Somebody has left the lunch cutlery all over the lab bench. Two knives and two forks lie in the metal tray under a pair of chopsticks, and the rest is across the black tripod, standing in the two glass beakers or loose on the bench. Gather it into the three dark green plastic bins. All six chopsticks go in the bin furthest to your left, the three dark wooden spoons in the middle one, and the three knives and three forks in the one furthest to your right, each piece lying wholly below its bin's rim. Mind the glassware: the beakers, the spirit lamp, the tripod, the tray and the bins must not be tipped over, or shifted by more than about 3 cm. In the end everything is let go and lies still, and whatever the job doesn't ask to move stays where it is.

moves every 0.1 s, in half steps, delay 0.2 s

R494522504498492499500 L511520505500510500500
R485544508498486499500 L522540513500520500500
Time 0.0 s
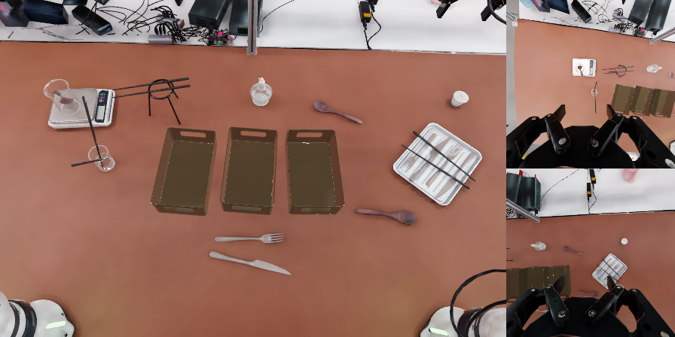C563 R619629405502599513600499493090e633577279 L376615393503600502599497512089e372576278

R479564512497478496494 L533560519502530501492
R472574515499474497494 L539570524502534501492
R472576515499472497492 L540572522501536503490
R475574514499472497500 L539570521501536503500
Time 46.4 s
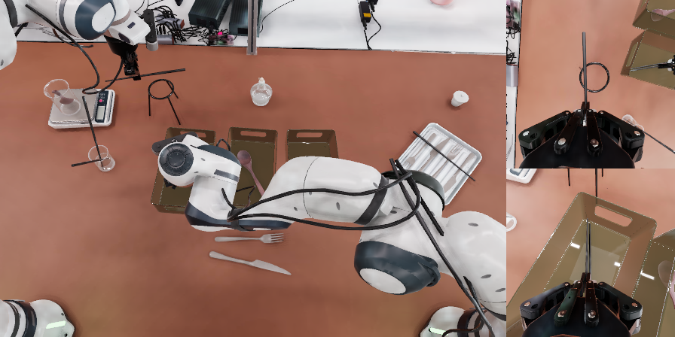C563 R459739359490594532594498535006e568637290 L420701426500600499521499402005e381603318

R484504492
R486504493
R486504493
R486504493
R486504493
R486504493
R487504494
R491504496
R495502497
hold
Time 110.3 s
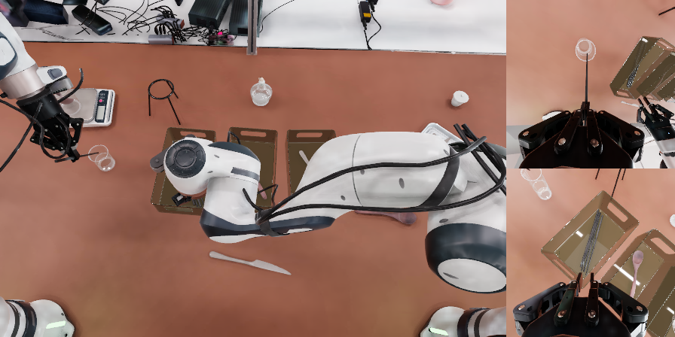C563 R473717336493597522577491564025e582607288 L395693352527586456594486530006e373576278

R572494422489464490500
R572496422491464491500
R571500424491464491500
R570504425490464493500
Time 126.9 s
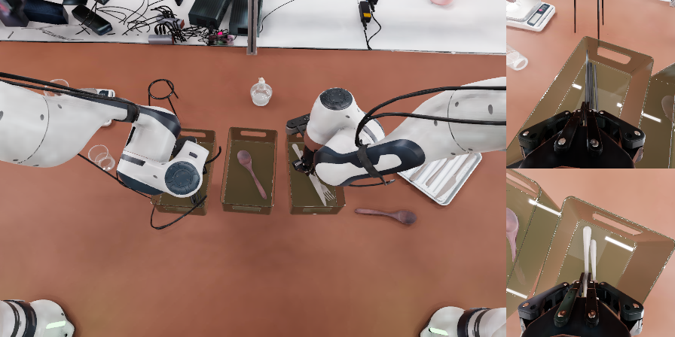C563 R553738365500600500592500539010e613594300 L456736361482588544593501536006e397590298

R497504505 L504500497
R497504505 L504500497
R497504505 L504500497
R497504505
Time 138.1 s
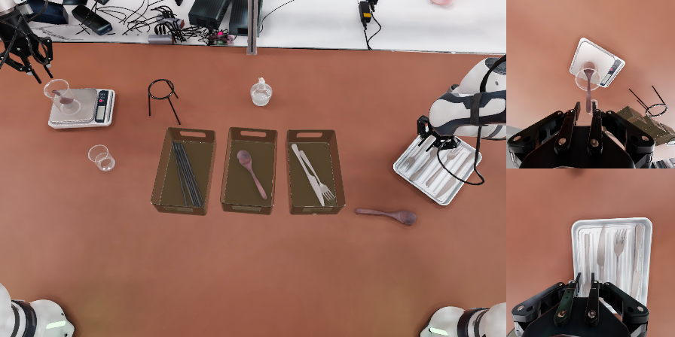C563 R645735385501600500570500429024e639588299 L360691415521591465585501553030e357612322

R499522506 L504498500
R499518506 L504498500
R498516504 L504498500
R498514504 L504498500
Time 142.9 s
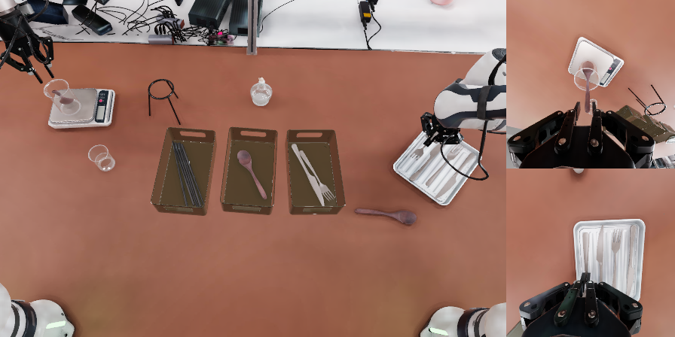C563 R645727385500600498570499428007e639585294 L361691415522591465585500552030e357613323

hold
hold
hold
hold
hold
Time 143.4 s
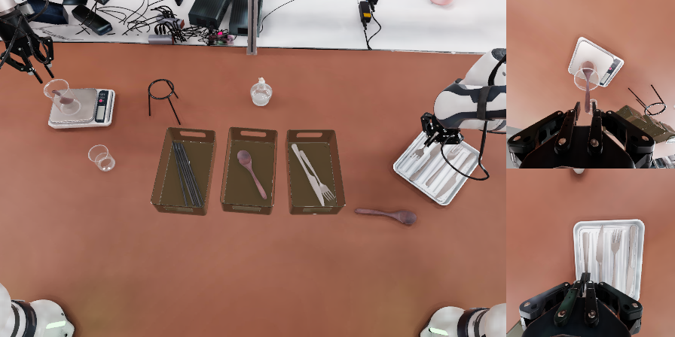C563 R645727385500600498570499429007e639585294 L361691415522591465585500552030e357613323

hold
R478496496502498501494 L507510490
R454492489502496501494 L516520481501498498500
R435488483502492501494 L519530476
R422484482502492501494 L520534474
R420484481502492501494 L515530474
R422484482502494501494 L510524476
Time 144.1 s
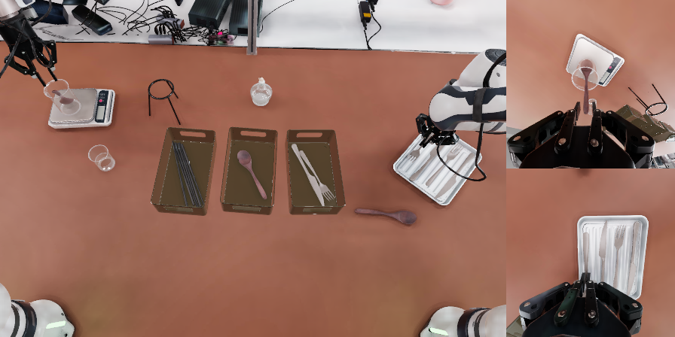C563 R638726383500600498573498432007e637584292 L363695413523590464585499552030e357612322

R425484481502494501494 L506518479
R427484480502494501494 L505514480505498503500
R427484480502492501494 L504512482505498503500
R426484479500492500494 L504510484
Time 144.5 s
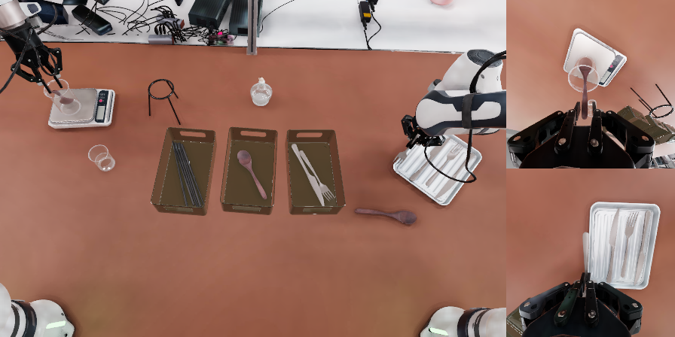C563 R626723380500600499576499435007e634582289 L364699411523590464585500552030e357611321

R425484481500492500494 L504508484
R425484481500494500494 L503508486
R425484481502494501494 L504508488
R427484482502494501494 L503506490
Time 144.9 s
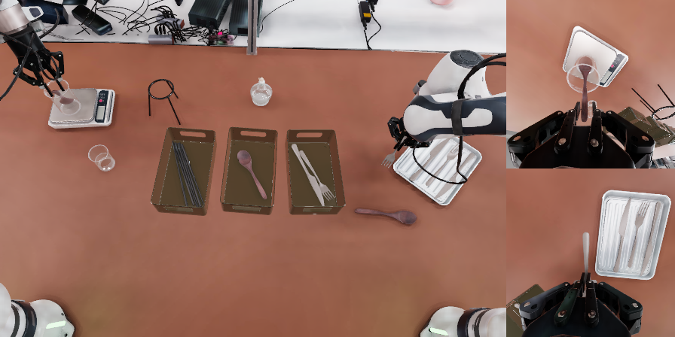C563 R615721377501600499579499439007e631581287 L365701410523590464585500552030e357609321

R427484480500494500494 L502502492504498502470
R427484482500492500494 L499500493504498502470
R425484481500492500494 L499498493504498502473
R424484482502492501494 L499498493504498502483
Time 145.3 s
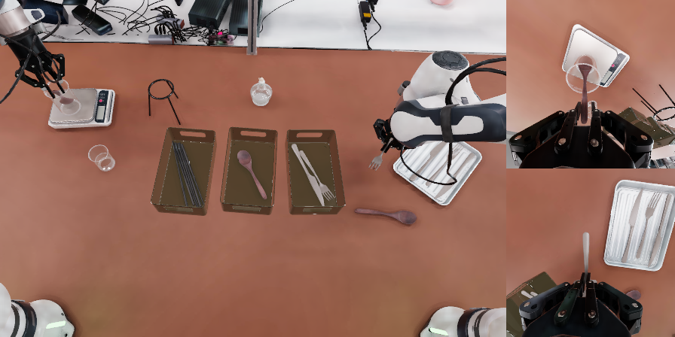C563 R604719374501600499582499442007e629580284 L365701410523590464585500552017e357609320

R424484482502494501494 L499498493504498502485
R426486483500494500494 L499498493504498502485
R427486484500494500494 L502470483502498501485
R428486487500494500494 L504442473497498501490
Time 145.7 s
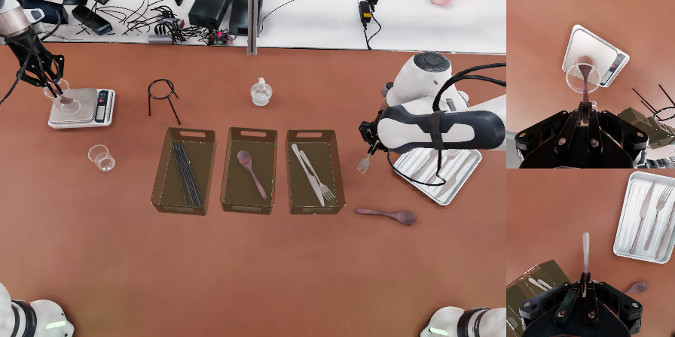C563 R593717371501600500584499446007e627579282 L365701410523591465585499553015e357608320

R445488495 L504444473
R441488498499496502494 L506430474
R436490498499494502494 L508424475495500502490
R426492497499494502494 L509416478493500501490
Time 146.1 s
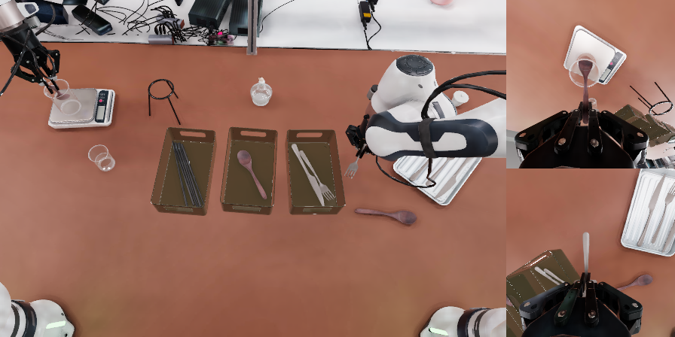C563 R585715368501600500586499449007e625579281 L365693409523591466585499553015e358604317

R416496494499492502494 L508410479
R414500493500492500494 L509406487
R413504495500492500494 L509404491497496501490
R412508497499494502494 L507434495
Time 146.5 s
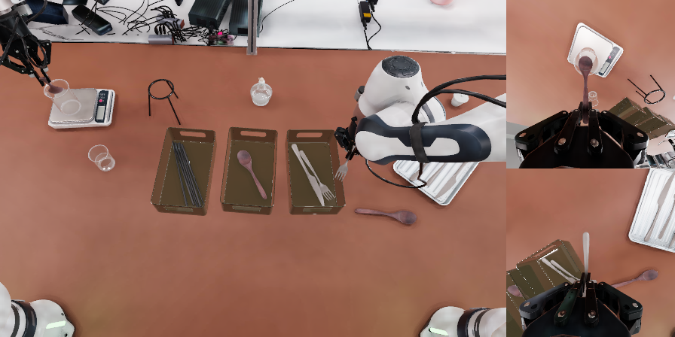C563 R575714365501600500588499453007e623579280 L366681406522591465585499552015e359600314

R411510499499494502494 L504462496
R413518499499494502494 L504486497493498501490
R415526500497494501494 L504500497493498501490
R425546503 L504502500494498499490
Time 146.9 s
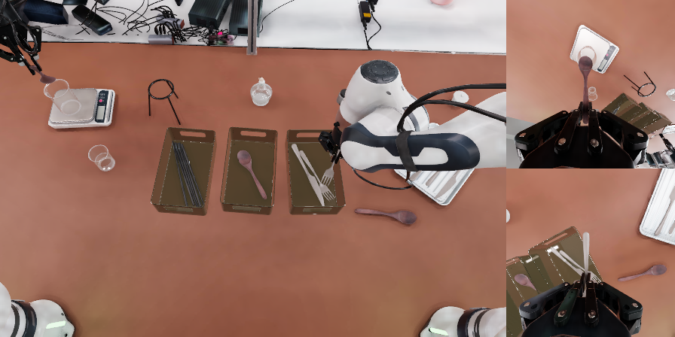C563 R564713362501600501590499457007e620580281 L366672405522592466585499552015e360597312

R437562507496496503494 L504502502494498499490
R454578511 L504502502494498499490
R467586517 L504502502494498499490
R472570520 L504504502494498499490
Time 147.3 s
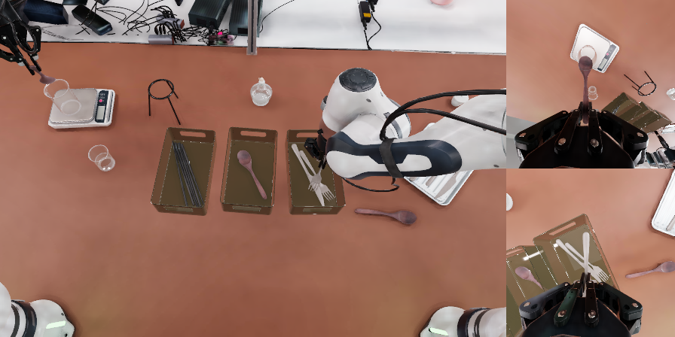C563 R557719359502600500592498460007e617583284 L367672405522591466585499552015e360597312

R476562522 L504504502496498500490
R477554524 L502504505
R477550524 L502502505
R478546522 L502500505
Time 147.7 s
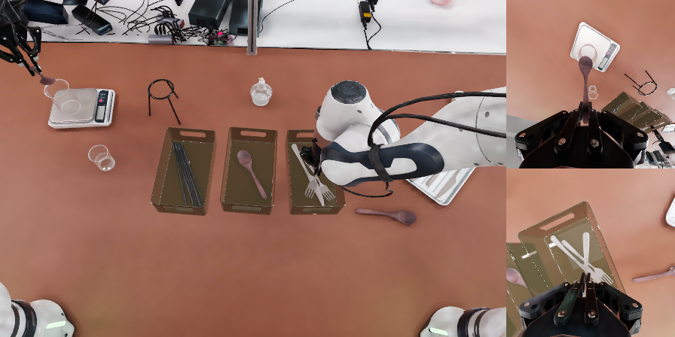C563 R556727359502600499592497461007e614586289 L367672404522591465585499552015e360598312

R479542521 L502500505
R479538521 L502500505
R479534521 L502500505
R479532521 L502500505
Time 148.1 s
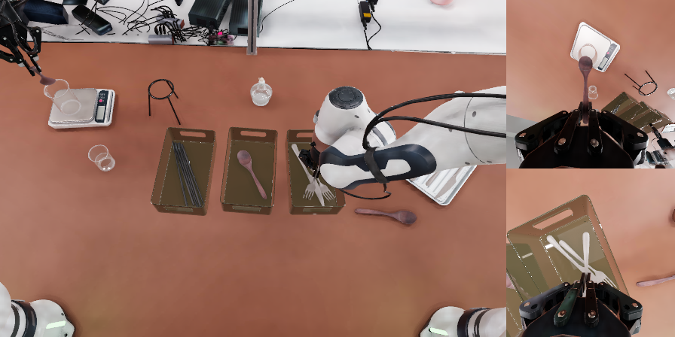C563 R556732359502600499592498461007e613588292 L367672404522591465585499552015e360598312

R479532521 L502502505
R480532519 L504502506
R480528519 L502502505
R481522520 L503502504
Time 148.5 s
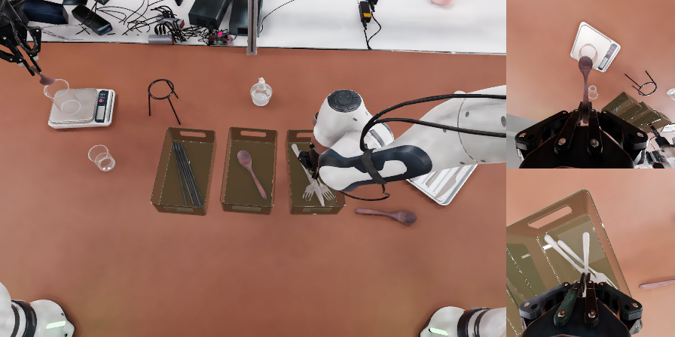C563 R556735359502600499592498461007e612589293 L367672405522591465585500553015e360598312

R481518520
R481516520
R480514519
R480514519
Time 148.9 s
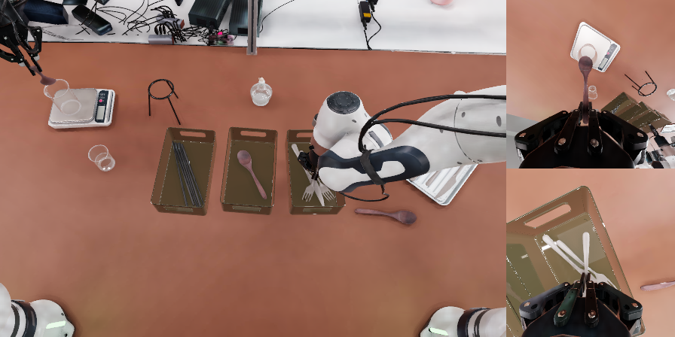C563 R556736359502600499592498460007e612590294 L367672405523591465585500553015e360599313

R483514516
R487512513
R488510512
R490510511
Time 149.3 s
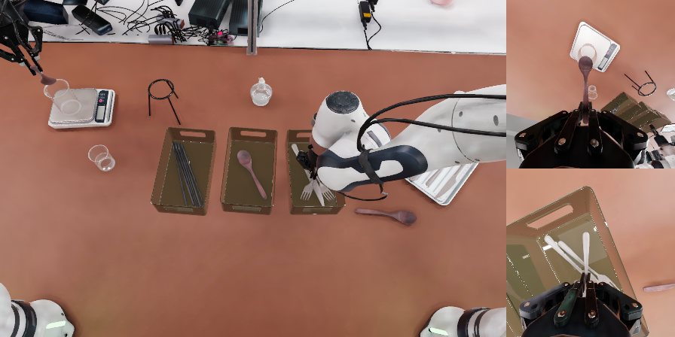C563 R555736361501600499592499460007e611591295 L367672405523591465585500553015e360599313

R491508509
R492506507
R493504505
R493504505
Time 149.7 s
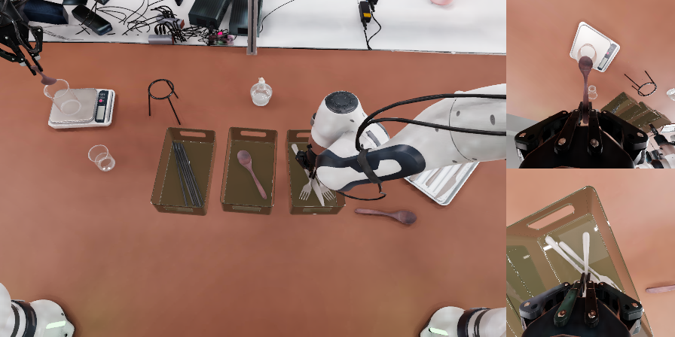C563 R554737361501600499592499460007e611591295 L367672405523591464585500553015e360599313

R493504505
R495504506
R495504506
R495504506
R495504506
R493504505
R496504504
R496504504
R496504503
R496502503
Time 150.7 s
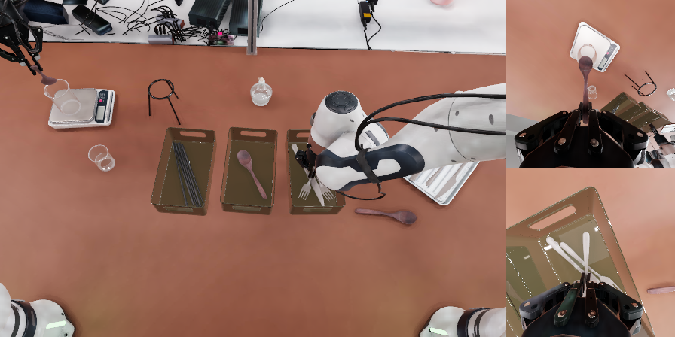C563 R554737362501600500592499460007e611591296 L367672405523591464585500553015e360599313

R497502501
R497502501500500500516
R497502501500500500516
R497502501500500500515
R497502501500502500506
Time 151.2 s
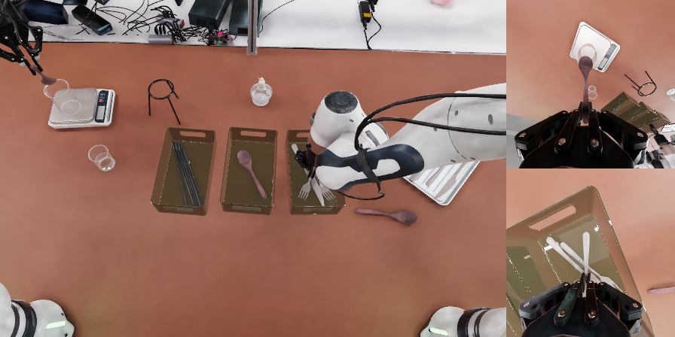C563 R554737362501600500592499460016e611592296 L367672405523591464585500553015e360599313

hold
hold
hold
hold
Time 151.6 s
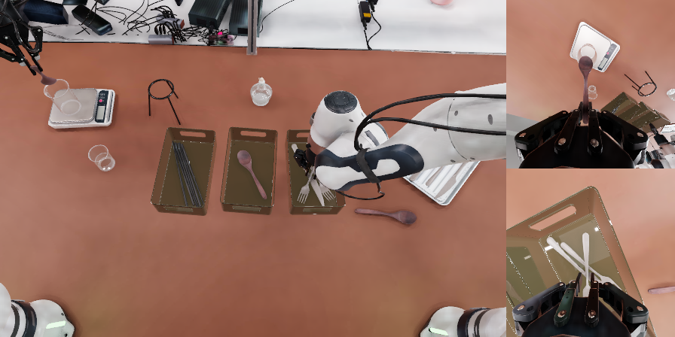C563 R554737362501600500591499459022e611591296 L367672405523591464585500553015e360599313

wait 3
R500476500 L514492494502502501490
R500452500 L530486488505502503490
R501430498 L550488480510504503490
R506412492 L565496472516504504490
R509402487 L574504467518502504490
R512400481 L578510460519502503490
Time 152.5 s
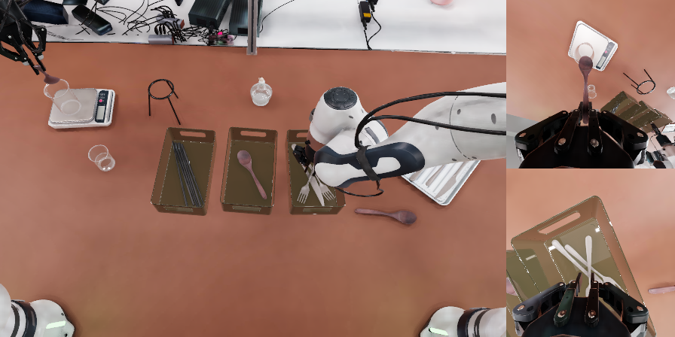C563 R553732364501600502591500459022e612590294 L372671405521592466586499551015e362596310

R528412480 L578516456519502503490
R545426482495502502500 L576520455519502503490
R566450484495504502500 L574522454519500503490
R582472483495504502500 L574524454521500503490
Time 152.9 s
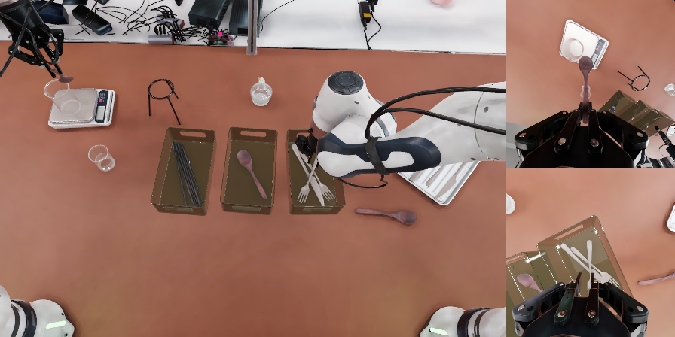C563 R554720366501600503591500458022e615585289 L383672402518595473588497548015e366589303

R597484481493506501500 L578526451521500502490
R605490483495508502500 L583526450523502503490
R608488484495508502500 L587528447522502504490
R582488483496504504500 L565522454519500503490
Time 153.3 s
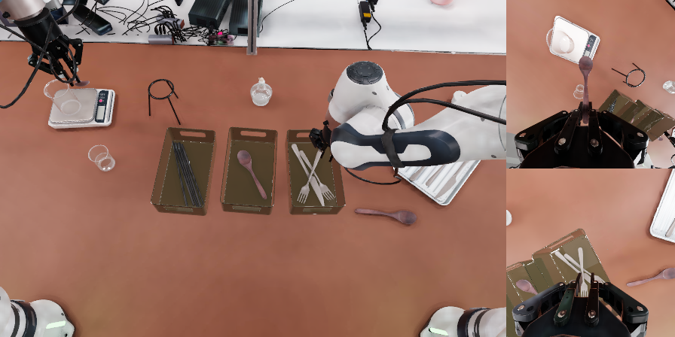C563 R566718367502600502589499454022e619583286 L395676398515597481589495546015e370583295

R574486481497504505500 L560520456519500503490
R569486483497504505500 L555520460519500503490
R575490484500506504500 L561520463519500503490
R580490486500506504500 L569522460521500503490
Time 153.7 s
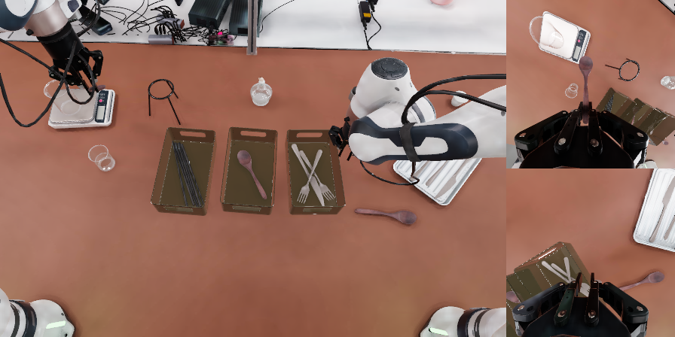C563 R578718369503600500587498450022e622581284 L405678393513598488590493543015e374579288

R584496488500506504505 L570522461521500503490
R582498487499506506505 L567522459520500505490
R580500488499506506500 L564522460520502505490
R580502488499506506500 L559522462521502506490
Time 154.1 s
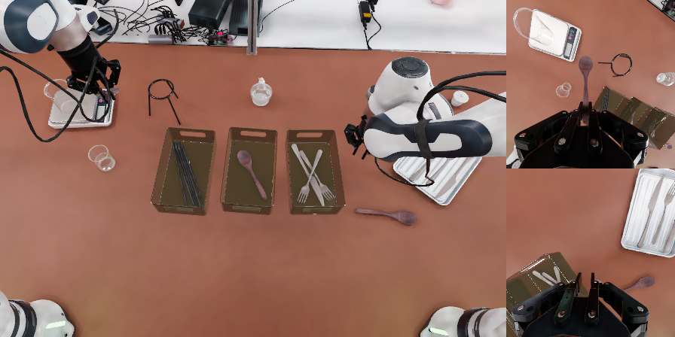C563 R590718370503600500584497446027e625580283 L417681389512599495591491541015e377577283

R584504488500506504500 L563524462522502509490
R589506491500506504500 L567526459524502510490
R594506491500506504500 L574526459524504510490
R571502488499504506500 L554522464521502508490
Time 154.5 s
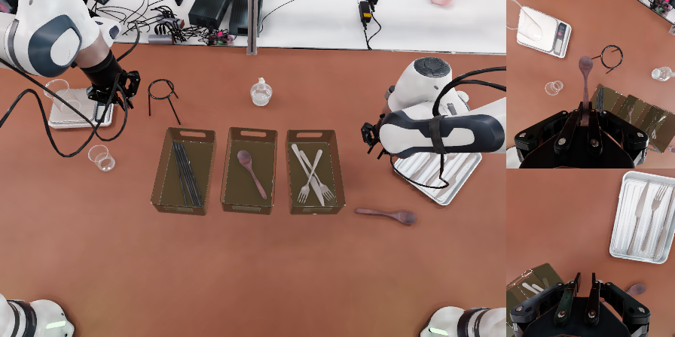C563 R602720372503600500582497442027e628580284 L428684384509600503592490538015e379576278

R564502487499504506500 L547520468519502507490
R562502488499504506500 L543518472519502507490
R565506490502506505500 L549520473521502506490
R571508493502506505500 L557520470521502506490
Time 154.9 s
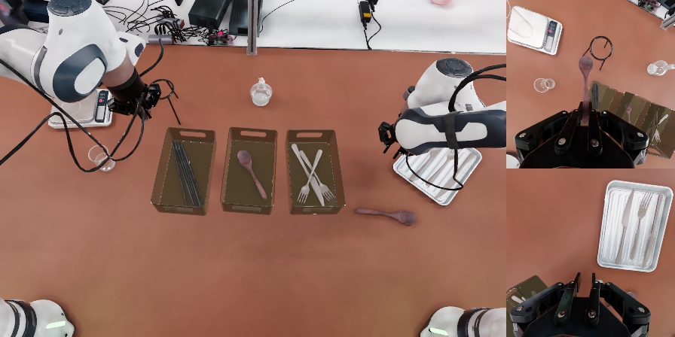C563 R614722373503600499579497439027e631580284 L439687380506599510593491535015e382576276

R575510493500506504500 L563522467521504506490
R574512494499506506500 L563524467520504505490
R573514496499506506500 L564526469520504505490
R571516497499506506500 L565530472520504505490
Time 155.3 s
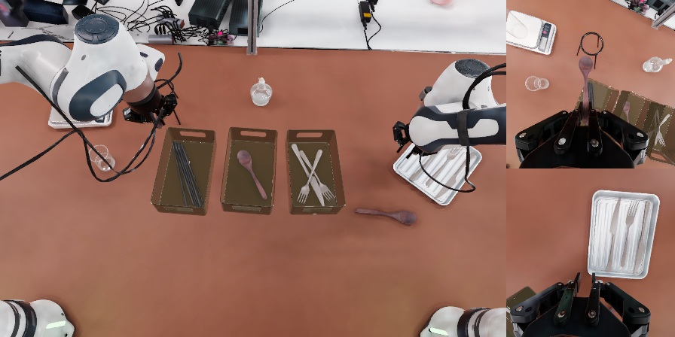C563 R626723374503600500576497436027e633580285 L448690376502598519594492532015e384576275

R570516499500506504505 L567534473518504504490
R571516501500506504505 L570536472517504502490
R569516505502506505500 L572536471517504502490
R568516507501506507500 L574536472515504501490
